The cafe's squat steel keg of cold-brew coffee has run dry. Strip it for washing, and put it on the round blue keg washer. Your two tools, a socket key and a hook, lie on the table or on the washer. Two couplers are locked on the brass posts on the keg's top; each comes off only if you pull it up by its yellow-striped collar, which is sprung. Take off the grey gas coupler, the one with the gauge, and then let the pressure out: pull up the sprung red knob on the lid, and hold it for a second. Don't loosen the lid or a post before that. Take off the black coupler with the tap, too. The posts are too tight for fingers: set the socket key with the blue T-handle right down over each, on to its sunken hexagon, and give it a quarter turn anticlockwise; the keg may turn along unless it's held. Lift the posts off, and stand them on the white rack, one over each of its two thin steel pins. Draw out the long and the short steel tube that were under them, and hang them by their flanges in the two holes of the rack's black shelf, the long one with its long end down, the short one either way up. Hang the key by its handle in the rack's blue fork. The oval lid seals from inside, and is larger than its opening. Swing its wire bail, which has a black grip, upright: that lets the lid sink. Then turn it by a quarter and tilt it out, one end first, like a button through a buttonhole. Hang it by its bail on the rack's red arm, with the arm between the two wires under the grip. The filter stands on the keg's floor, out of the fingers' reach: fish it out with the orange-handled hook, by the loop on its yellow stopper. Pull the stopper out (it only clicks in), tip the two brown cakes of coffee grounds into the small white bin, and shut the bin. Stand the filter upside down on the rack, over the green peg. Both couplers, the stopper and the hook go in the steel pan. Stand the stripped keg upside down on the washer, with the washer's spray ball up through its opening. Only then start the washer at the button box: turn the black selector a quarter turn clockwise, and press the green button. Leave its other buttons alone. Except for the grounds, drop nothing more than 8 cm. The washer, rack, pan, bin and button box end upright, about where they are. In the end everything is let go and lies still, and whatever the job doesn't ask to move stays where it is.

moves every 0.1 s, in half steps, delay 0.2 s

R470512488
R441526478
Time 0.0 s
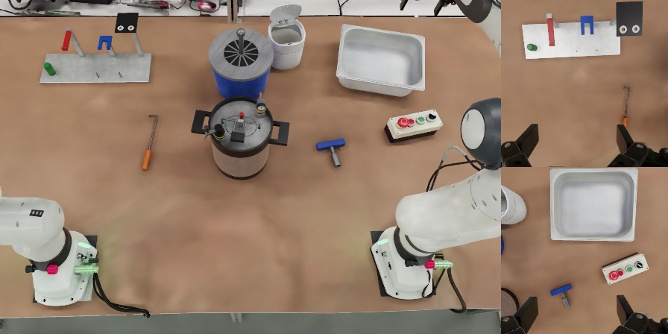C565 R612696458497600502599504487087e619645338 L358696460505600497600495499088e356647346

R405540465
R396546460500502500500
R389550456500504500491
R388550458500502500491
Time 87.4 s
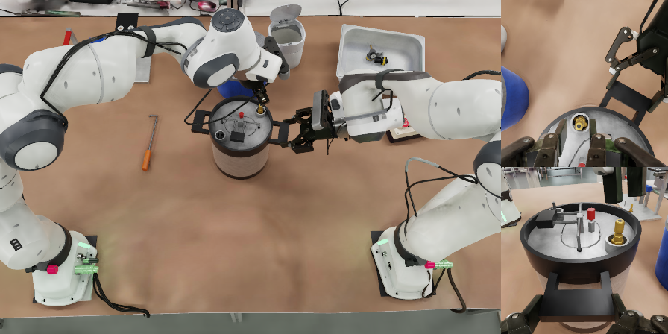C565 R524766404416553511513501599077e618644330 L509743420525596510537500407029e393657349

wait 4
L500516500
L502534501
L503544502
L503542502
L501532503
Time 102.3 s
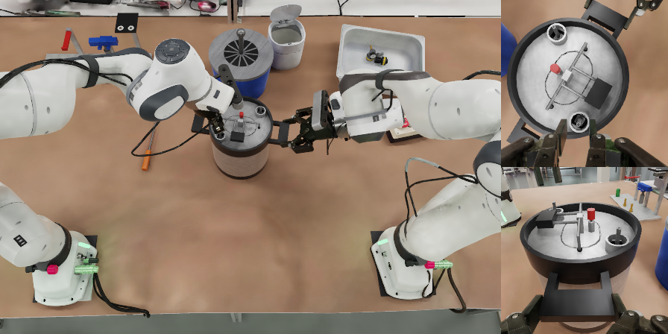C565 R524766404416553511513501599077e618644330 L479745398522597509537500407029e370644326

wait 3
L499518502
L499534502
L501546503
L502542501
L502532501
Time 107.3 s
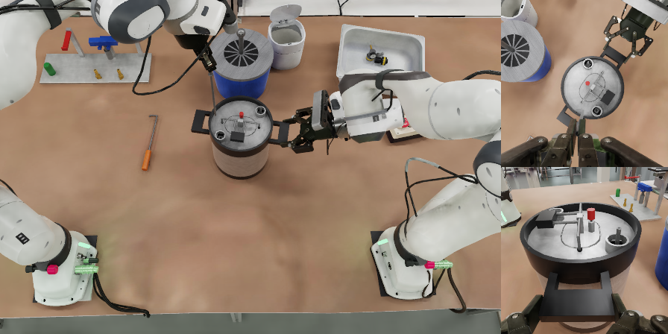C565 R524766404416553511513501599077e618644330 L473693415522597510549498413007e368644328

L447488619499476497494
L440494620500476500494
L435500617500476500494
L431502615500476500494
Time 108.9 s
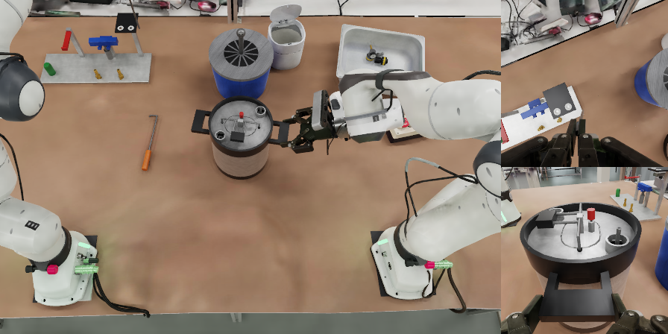C565 R524766404416553511513501599077e618644330 L402700498509597522594499467007e370660369

L481504517
L496504507
hold
hold
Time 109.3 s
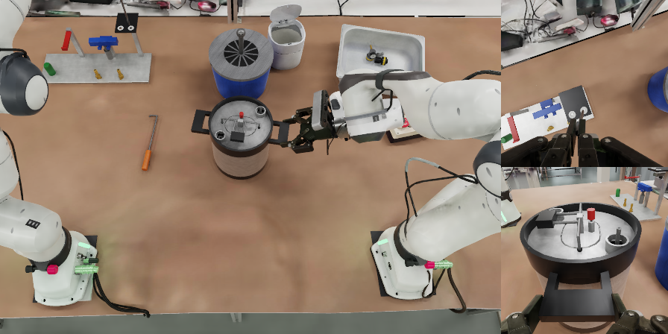C565 R524766404416553511513501599077e618644330 L398701501508597522595499469007e369663371

hold
hold
hold
hold
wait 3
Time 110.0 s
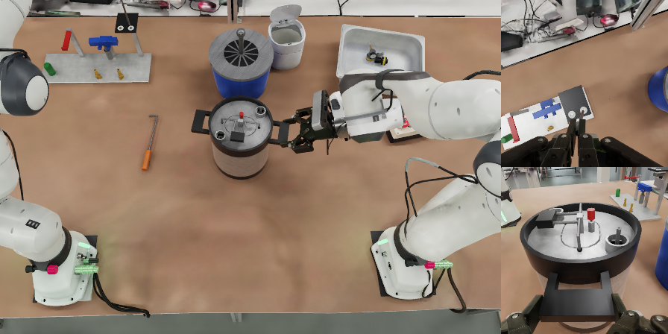C565 R524766404416553511513501599077e618644330 L399701501508597522595500469006e369662371

L502506501
L502512501
L502510501
L501508498
L501508498
L500508500
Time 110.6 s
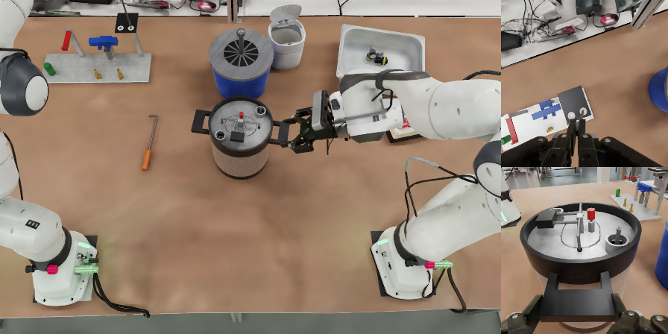C565 R524766404416553511513501599077e618644330 L399703501508597522595500469006e369662371

L500510500
L500512500
L500510500
L500508500
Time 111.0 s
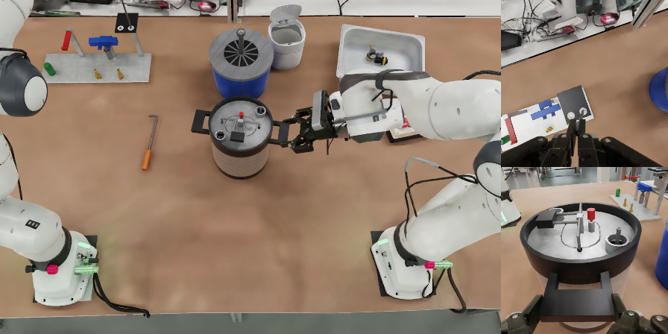C565 R524766404416553511513501599077e618644330 L399705501507597522595500469006e369662370

L500508500
L500508500
L500504500
hold
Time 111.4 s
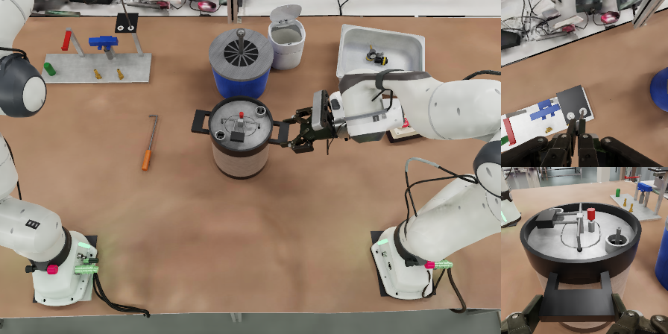C565 R524766404416553511513501599077e618644330 L399707501507597522595500469006e369661370

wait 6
L500530500
L500558500
L500580500
L501576498
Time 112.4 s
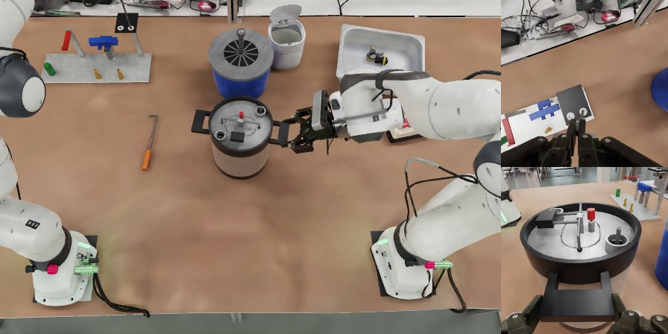C565 R524766404416553511513501599077e618644330 L399713501507597522595500469006e369660369

L501572498
L501572498
L500574500
L500574500
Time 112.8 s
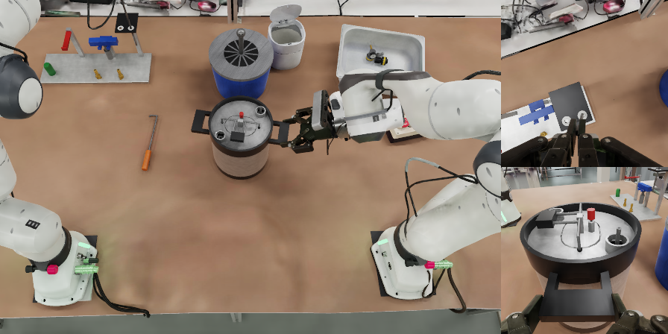C565 R524766404416553511513501599077e618644330 L399729501507597522595500469006e369660368

L499574502
L501572503
L501558503
L502546501
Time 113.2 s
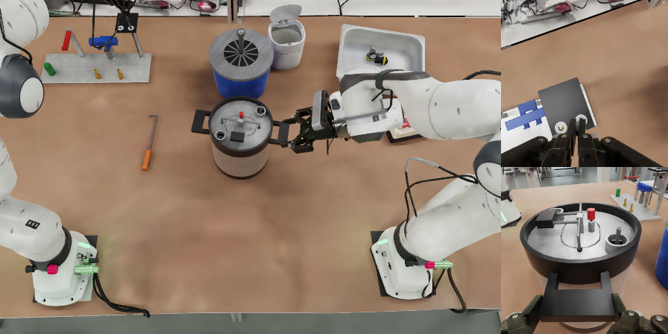C565 R524766404416553511513501599077e618644330 L398745501507597522595500469006e369660369

L500520500
L499506502
L499498502501500498514
L500498500500500500514
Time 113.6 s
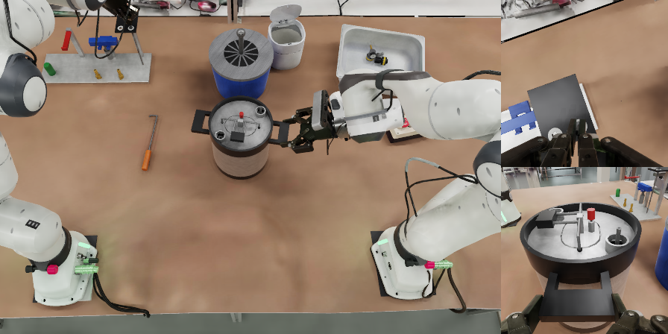C565 R524766404416553511513501599077e618644330 L399751501507597522595500469006e369661370

L500498500500500500513
hold
hold
hold
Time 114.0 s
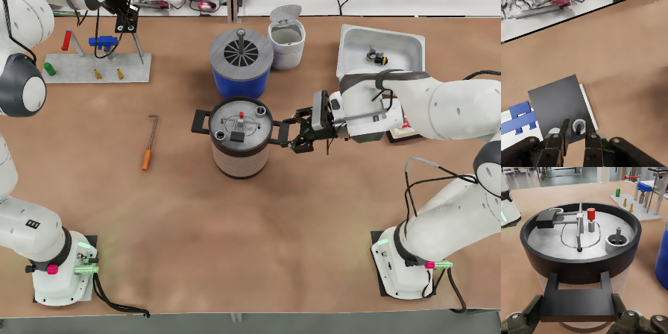C565 R524766404416553511513501599077e618644330 L399751501507597523595500469021e369661370

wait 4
L502468501
L502436501
L531432474497502501500
L560456451496506500500
L595492432493508501500
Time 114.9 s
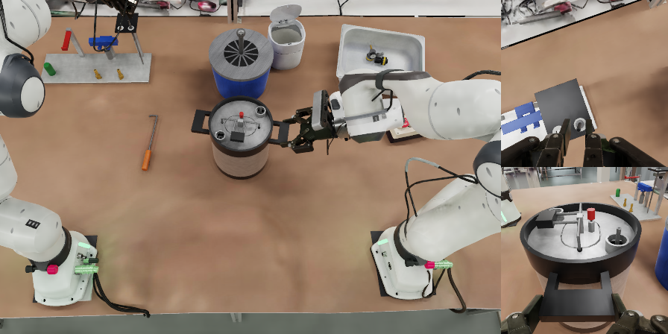C565 R524766404416553511513501599077e618644330 L400740500508597522595500469021e370660368

L600506423493508501500
L603510418493510501500
L603508418495510502500
L601508421495510502505
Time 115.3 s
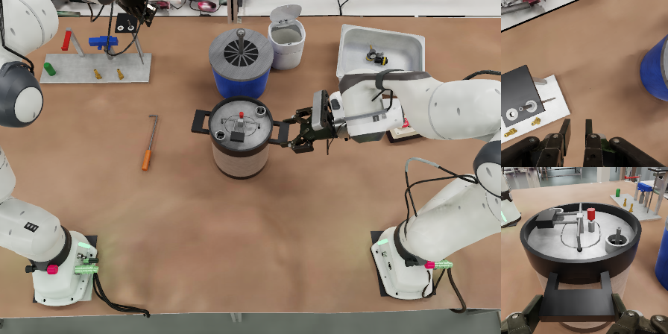C565 R524766404416553511513501599077e618644330 L422740484509598516592498462021e373656362

L603508422494508503505
L601506421494508503509
L601506421494510503500
L603508422494510503500
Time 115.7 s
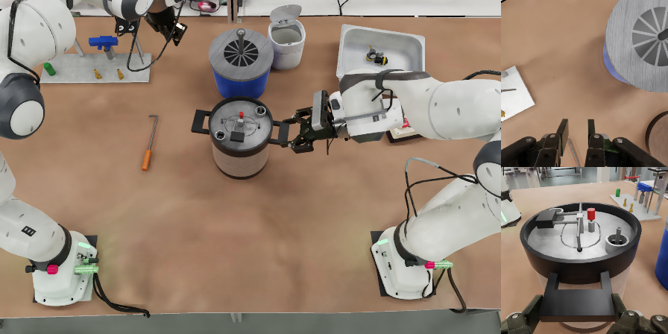C565 R524766404416553511513501599077e618644330 L445741467508599511589498455027e378655358

L604508425495508504500
L606508424495508504500
L605508423495510504500
L604508425495510504500
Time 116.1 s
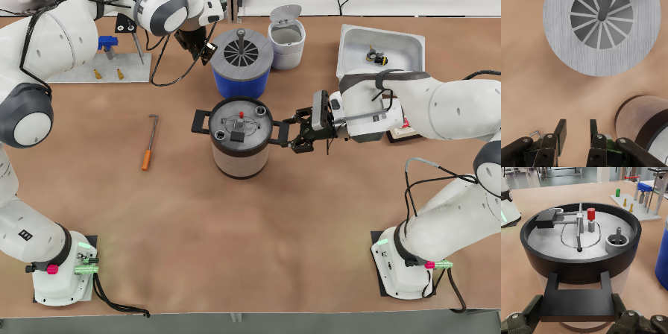C565 R524766404416553511513501599077e618644330 L468743450506600506586498449030e384657356

L605508426494508506500
L603506427494508506500
L599506429496508507500
L583504441497508505500
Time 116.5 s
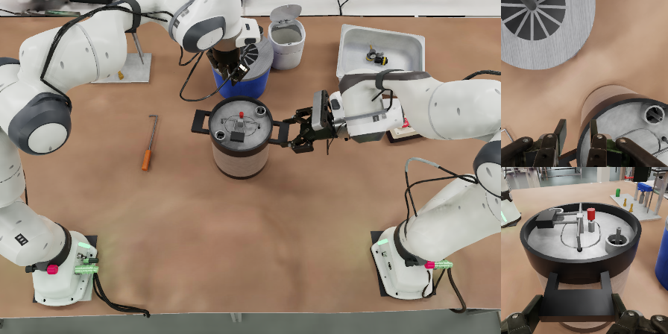C565 R524766404416553511513501599077e618644330 L490745433503600502582499443030e394662357

L575504448498506503500
L554502466498504503500
L541502472
L521500487
